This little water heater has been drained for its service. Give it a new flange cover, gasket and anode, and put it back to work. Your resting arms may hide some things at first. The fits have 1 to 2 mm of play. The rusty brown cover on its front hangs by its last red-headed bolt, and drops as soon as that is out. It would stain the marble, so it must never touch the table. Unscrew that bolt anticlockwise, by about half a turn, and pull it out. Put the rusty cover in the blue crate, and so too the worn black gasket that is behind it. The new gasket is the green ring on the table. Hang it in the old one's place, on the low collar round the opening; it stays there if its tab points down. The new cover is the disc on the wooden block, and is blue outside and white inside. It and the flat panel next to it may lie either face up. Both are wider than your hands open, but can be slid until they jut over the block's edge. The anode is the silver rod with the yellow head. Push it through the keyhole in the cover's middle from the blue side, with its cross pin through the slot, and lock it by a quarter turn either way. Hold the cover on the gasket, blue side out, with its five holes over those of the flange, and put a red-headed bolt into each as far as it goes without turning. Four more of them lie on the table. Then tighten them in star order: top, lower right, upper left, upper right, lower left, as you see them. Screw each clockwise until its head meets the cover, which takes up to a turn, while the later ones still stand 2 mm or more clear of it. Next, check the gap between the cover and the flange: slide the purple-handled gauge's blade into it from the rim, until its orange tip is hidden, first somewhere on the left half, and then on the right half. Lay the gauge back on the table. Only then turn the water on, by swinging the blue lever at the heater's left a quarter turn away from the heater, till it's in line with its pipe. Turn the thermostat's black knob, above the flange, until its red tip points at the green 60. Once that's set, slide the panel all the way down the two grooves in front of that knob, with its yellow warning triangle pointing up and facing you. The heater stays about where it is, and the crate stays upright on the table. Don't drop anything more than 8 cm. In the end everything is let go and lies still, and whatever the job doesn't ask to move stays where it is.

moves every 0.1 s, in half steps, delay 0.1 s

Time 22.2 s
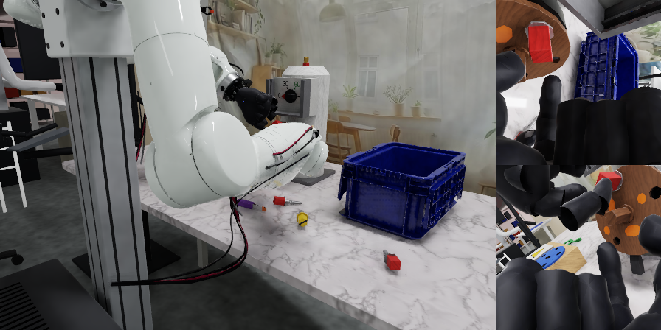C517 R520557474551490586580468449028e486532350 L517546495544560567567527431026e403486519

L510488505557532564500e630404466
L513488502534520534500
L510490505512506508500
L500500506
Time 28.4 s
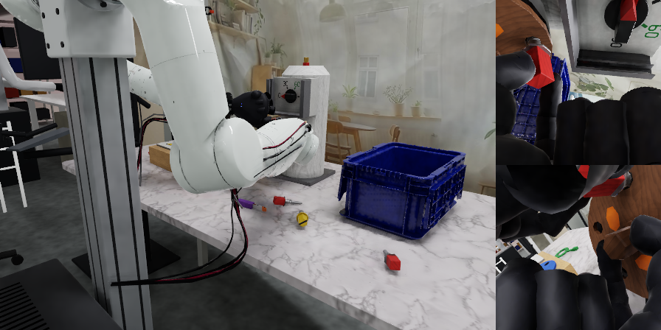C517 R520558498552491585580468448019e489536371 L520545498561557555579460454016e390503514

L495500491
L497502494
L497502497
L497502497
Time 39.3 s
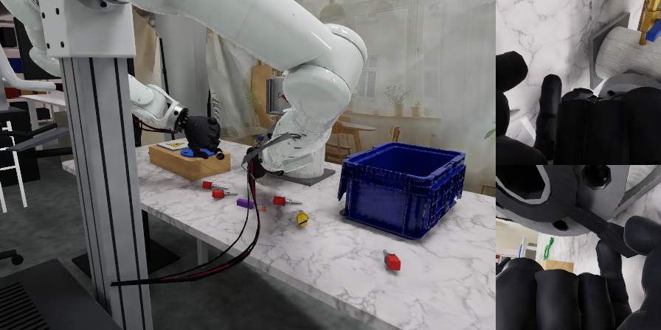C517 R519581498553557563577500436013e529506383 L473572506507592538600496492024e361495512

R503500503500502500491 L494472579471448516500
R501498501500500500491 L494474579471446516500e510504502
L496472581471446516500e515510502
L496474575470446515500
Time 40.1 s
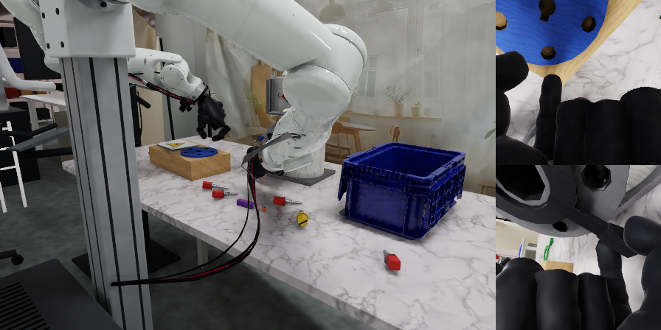C517 R519581498553557563577500436013e529506383 L467564536472594481575534557023e368495514

L508490520496490501500
hold
hold
hold
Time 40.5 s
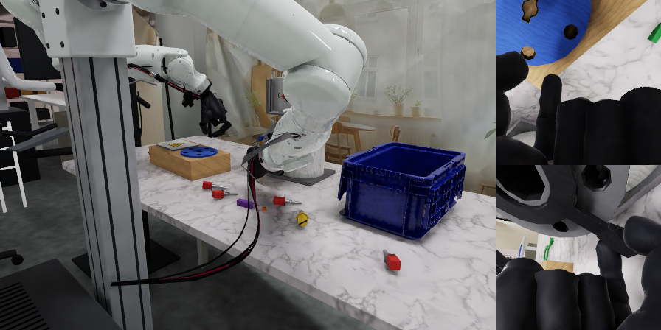C517 R519581498553557563577500436013e529506383 L468562540472593475568538562023e372495515

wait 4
L501518518
L503532535
L500532533
L501526524
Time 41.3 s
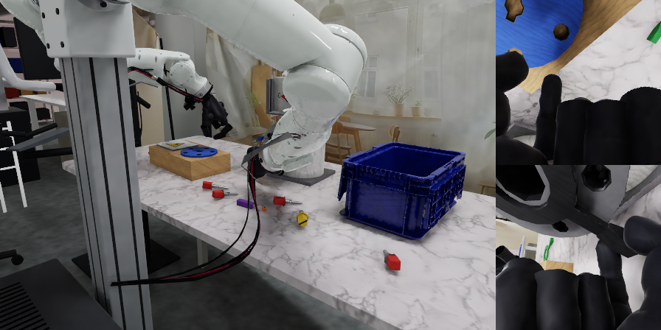C517 R519581498553557563577500436013e529506383 L468565544472593474569538562023e373496515

L504524521
L502524520
L502520517
L501512510
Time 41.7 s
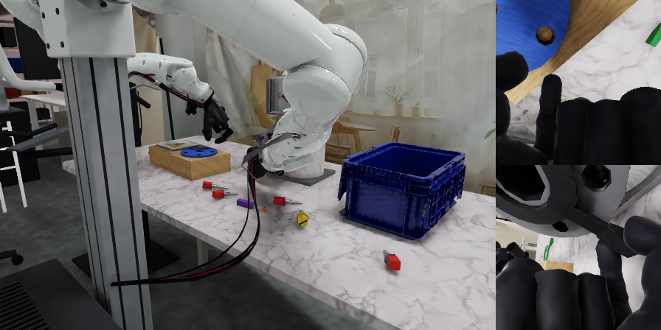C517 R519581498553557563577500436013e529506383 L469570548472592474568538562023e376498515

L500510506
L499512501
L499516501
L497518500
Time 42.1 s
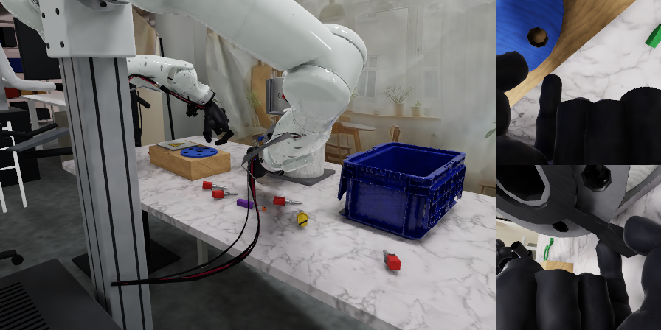C517 R519581498553557563577500436013e529506383 L469572550472593474568538562023e377498515

L497518500
L499514499
L499508499
hold
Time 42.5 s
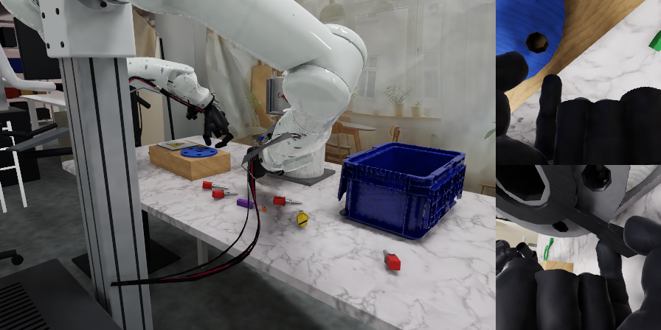C517 R519581498553557563577500436013e529506383 L469574550472593474568538562023e377499515

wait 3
L500504500
L500506500
L500506500
L500508500
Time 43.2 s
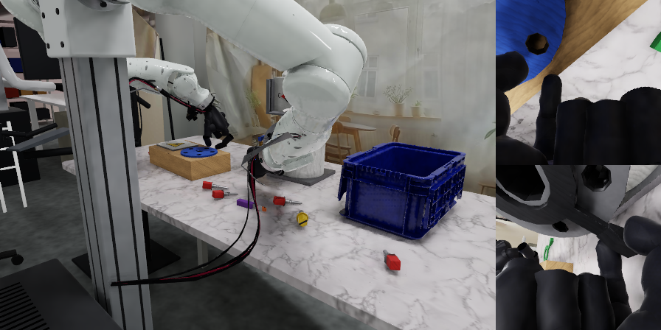C517 R519581498553557563577500436013e529506383 L469575550472593475568538562023e377500515

L500508500
L499508499
L500500500
hold
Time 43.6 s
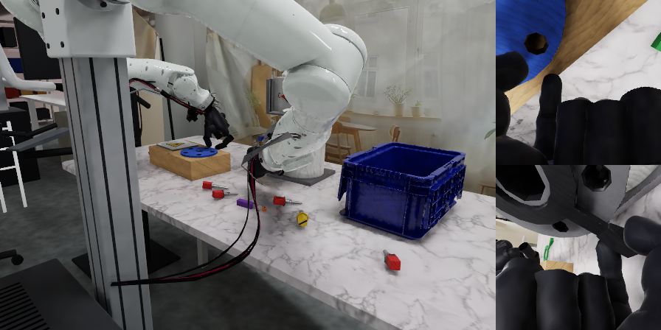C517 R519581498553557563577500436013e529506383 L469575550472593475569538562022e377500515

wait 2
R489494485 L492498494
R477486469 L483498488
R492470453501516513491 L475498482
R509464442499530525491 L472500479
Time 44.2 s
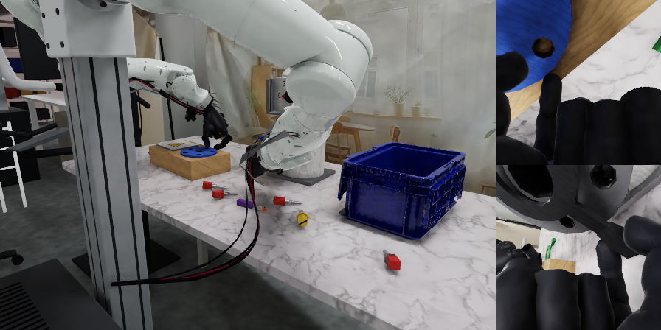C517 R519578495554557561574501433013e530504378 L467575548472593475569538562022e376499515

R528458430497544535491 L473500476
R535450426497550541491 L474500478
R539446428499550542491 L472500479
R542444434500550544491 L472500479
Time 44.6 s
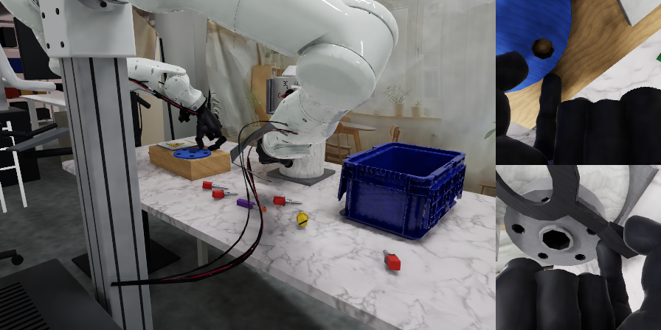C517 R528568481555572542546516413013e532499363 L462575544472592475569538562022e370498514

R550448442501548545491 L473500476
R558450451503544547491 L473500476
R571454464505542550491 L484500485
R580456472505540550491 L493500496
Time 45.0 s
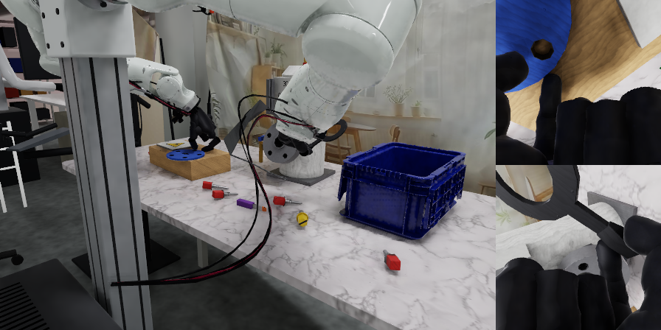C517 R540558471539588526505526404013e532492351 L458575540472593475569538562022e365496513

R588458483508538550491 L504486504
R597460489510538551491 L508474509
R595466491508538553491 L504458507496498493500
R594470489507538551491 L499450501490496490500
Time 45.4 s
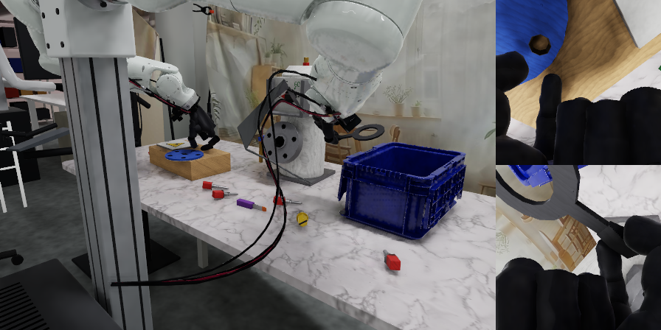C517 R557549467509597524468526409013e532488348 L458573539472592473568539562022e364495513

R588474489505538553491 L473462489471490478500
R584476487504538554491 L457476474454484466500
R578482487501538554491 L431488476447480464500
R575486487501540554492e506516527 L430490472445480464500
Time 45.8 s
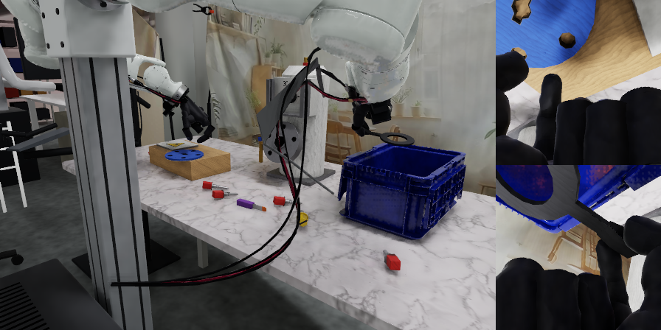C517 R574544465478593529437509423013e533487350 L454565534493586449572540557022e355489511

R570488487500538555492e506518533 L429494473443476463500
R568490485500538555492 L430496472442474461500
R557514488499530542492 L434502474447474467505
R543534490499522531492 L441506475451472471505
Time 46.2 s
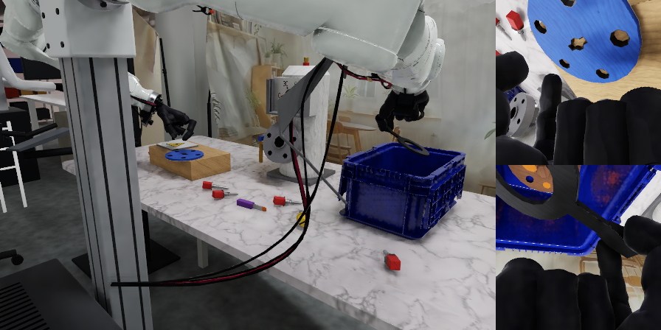C517 R588541463453579538421480443013e534490357 L443562527525555420576540551022e345483506

R519572494499512517492 L454504480460472475500
R507592496498504504492 L458508484464470479500
R493610496 L464508485464464482500
R492614494 L464512482464460485500
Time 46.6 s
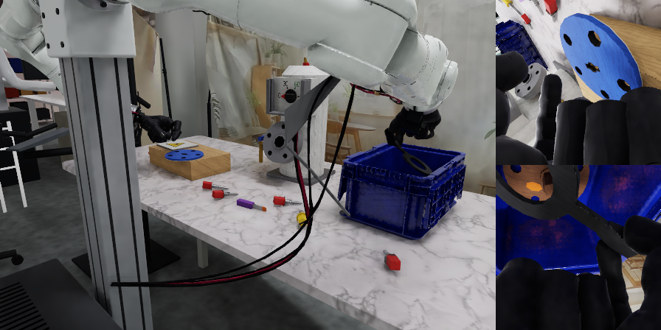C517 R593553462449574542419473448013e534495363 L435561524551522417572541556023e342483504

R493600493 L464518473459454486500
R495590491 L464520470455446487500
R496574493 L463526463452442490500
R493566493 L465526462452438493500
